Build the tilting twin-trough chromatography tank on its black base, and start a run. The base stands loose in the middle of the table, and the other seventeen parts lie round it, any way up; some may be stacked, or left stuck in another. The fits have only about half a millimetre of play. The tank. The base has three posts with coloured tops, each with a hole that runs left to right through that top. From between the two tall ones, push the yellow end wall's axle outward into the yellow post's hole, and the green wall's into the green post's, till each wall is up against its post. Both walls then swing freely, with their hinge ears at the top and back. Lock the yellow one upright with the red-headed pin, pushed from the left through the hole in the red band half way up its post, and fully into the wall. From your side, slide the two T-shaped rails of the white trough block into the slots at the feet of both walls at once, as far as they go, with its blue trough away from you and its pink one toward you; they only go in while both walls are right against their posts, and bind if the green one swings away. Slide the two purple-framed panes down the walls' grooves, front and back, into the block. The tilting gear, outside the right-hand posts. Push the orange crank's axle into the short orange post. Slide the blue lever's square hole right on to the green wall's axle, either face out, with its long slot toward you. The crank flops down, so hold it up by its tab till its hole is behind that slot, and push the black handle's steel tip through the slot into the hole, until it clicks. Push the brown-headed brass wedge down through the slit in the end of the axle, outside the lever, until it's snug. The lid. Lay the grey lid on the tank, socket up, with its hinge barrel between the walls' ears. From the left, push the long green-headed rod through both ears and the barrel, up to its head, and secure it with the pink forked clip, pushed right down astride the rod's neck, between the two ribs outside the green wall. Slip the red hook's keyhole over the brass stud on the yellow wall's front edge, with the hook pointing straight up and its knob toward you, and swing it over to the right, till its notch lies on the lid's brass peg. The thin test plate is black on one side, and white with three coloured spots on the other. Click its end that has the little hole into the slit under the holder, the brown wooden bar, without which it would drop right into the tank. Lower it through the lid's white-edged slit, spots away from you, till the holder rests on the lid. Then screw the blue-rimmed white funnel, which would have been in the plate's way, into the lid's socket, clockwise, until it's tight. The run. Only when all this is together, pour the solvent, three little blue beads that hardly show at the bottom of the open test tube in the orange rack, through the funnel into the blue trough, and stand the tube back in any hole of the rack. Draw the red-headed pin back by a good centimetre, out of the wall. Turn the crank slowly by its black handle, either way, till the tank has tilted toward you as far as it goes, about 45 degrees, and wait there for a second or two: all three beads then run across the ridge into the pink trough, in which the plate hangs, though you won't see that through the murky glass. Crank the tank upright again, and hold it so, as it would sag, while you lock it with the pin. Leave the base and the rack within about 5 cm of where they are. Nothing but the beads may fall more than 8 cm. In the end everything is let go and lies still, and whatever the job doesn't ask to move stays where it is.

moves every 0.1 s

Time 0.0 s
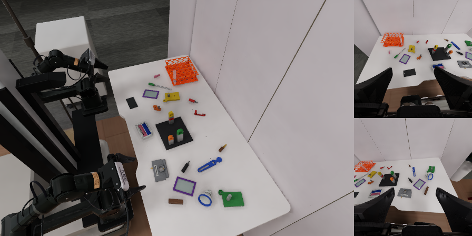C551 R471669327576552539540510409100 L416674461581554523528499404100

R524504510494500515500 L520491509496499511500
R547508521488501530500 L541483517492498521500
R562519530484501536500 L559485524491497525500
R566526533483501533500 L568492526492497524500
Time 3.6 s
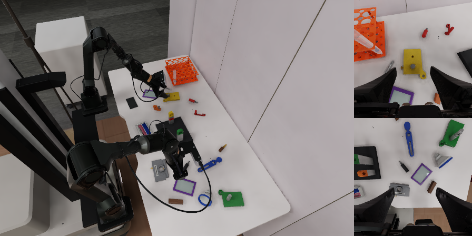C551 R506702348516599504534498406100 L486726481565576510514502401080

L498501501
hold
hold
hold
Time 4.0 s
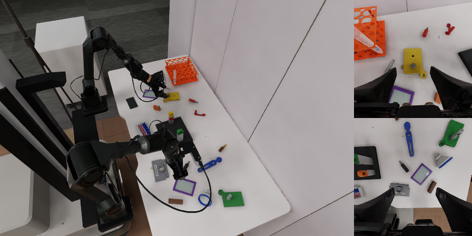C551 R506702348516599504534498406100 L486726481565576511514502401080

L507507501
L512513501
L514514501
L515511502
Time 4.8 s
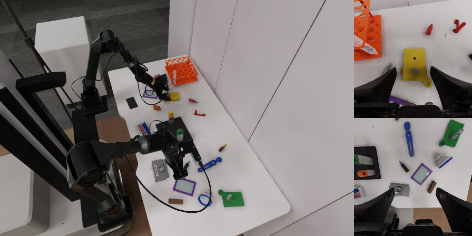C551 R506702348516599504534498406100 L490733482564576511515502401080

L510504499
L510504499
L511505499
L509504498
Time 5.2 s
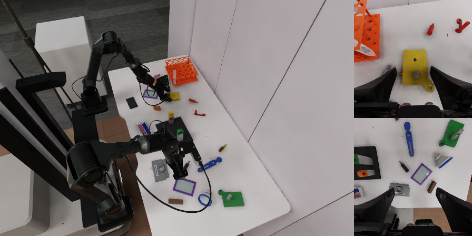C551 R506702348516599504534498406100 L492735483564576511515502401080

L507501498
L505499498
L505499498
L505499498
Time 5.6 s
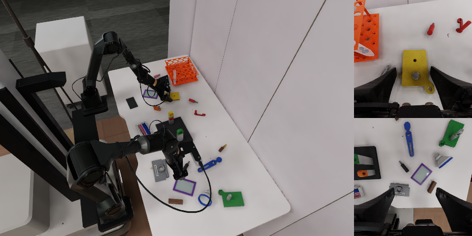C551 R506702348516599504534498406100 L492735483564576511515502401080

L505499498
L504499498
L502499499
hold
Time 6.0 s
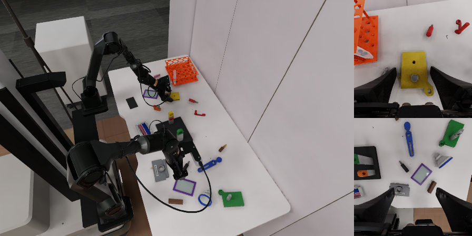C551 R506702348516599504534498406100 L494735482565576511514502401080

hold
L500500500499500500460
L500500500499500500460
L500500500500500500460
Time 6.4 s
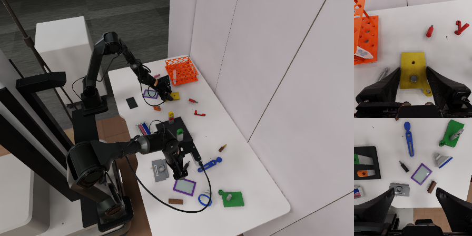C551 R506702348516599504534498406100 L494735482565576511515501401060

L499500500500500500460
L499501500500500500460
L499501501500500500460
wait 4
L500489499
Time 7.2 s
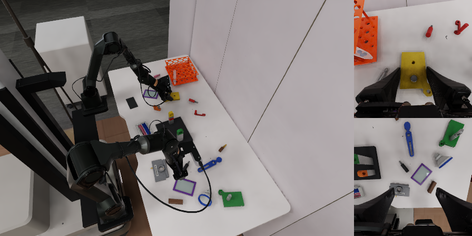C551 R506702348516599504534498406100 L494735482565575510514501401060

L500477499
L507456502502500495490
L515437505503499489490
L522425508504498483490
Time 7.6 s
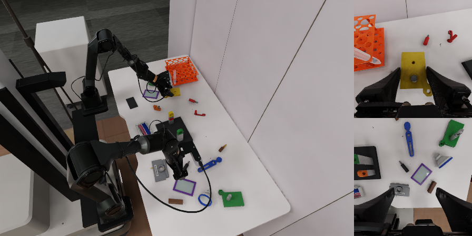C551 R506702348516599504534498406100 L496723482569572511514502401060

L525419509504498481490
L523416510500492481490
L520415511496487481490
L513430508483478486490
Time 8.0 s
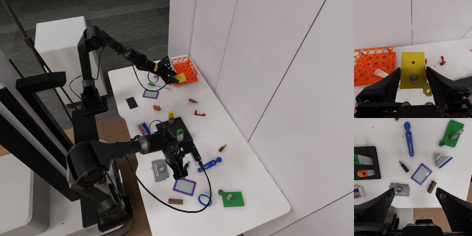C551 R506702348516599504534498406100 L503700486580558518523498403060

L508445503472473490490
L504467492462472496490
L501482483458473500490
L500493471455476503490
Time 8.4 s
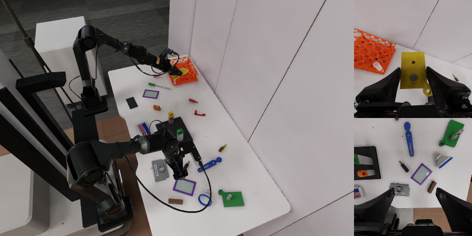C551 R506702348516599504534498406100 L505691483575563520551463422060

L500497463454478504490
L501497453453481506490
L502497446453484507490
L503496438452487508490
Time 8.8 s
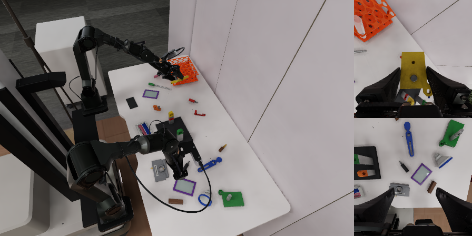C551 R506702348516599504534498406100 L505692470567574501569438462060

L503497432452489510490
L502494426451491512490
L501491423451493513490
L500489422451495515490
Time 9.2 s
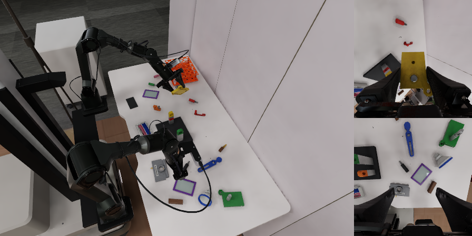C551 R506702348516599504534498406100 L506692448559575470579439504060

L500487422452497516490
L498498426453498519490
L496509430455498523490
L491532449467499524490
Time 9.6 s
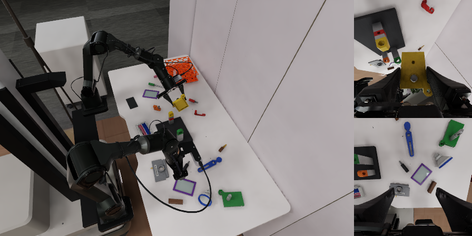C551 R506702348516599504534498406100 L506695428547565440588467533060

L486548465477500524490
L482557480487500522490
L479561487491500521490
L481542495494501515490
